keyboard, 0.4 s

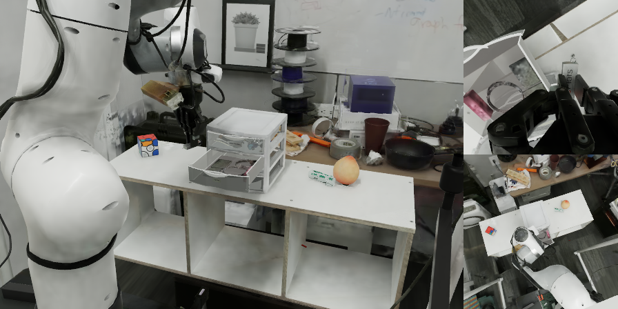R -106 416 1053, 3 100 8, -62 -4 78, 16. Camera 561, 0 40 92, 100 0 0

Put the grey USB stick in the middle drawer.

> d63 f19 s29 i1 q10 l2 x16
